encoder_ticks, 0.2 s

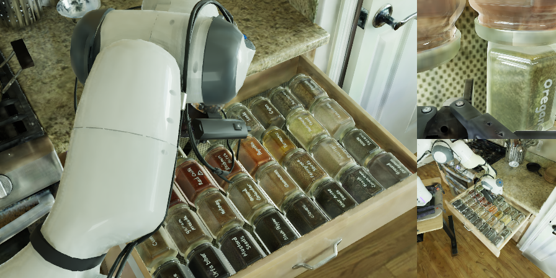R joints -11 58 0 -89 33 128 -64, 611 -38 -117, -15 45 -88, -43 77 47, 78. Camera -213 -115 852, 67 -1 -74, -1 -100 0
1922,2713,2048,1039,2419,3503,1325,78

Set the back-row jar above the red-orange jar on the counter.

1926,2716,2046,1042,2418,3503,1328,78
